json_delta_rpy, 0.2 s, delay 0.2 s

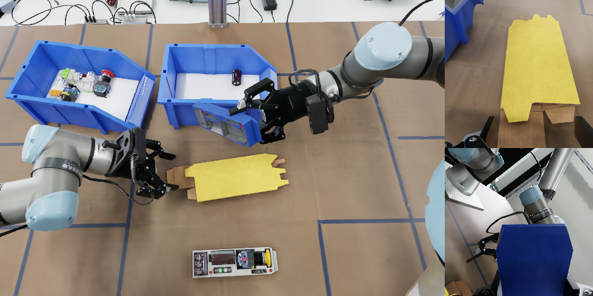R 469 -32 230, -34 93 -11, 50 28 82, 60. L 430 116 65, 7 -74 -67, -99 -15 7, 83. Camera 152 2 771, 44 -1 -90, -2 -100 0

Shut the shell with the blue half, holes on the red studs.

{"right": {"grip": 0.48}, "left": {"position": {"x": -0.2, "y": -0.3, "z": 0.2}, "rotation": {"roll": -0.1, "pitch": 0.1, "yaw": -0.2}}}
